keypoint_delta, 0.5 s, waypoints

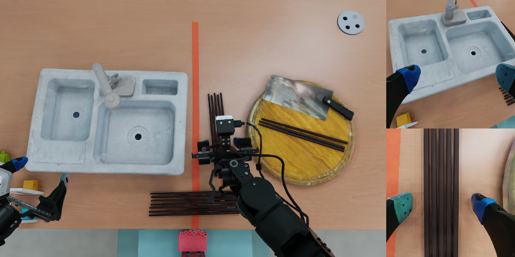R 79 847 167, -4 86 51, 100 0 8, 68. L -300 637 70, 35 50 79, 93 -11 -35, 92. Camera 869, 0 97 24, 100 0 0

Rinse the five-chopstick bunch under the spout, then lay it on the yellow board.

R499513500538500504463500497 L500500500500499500500500500
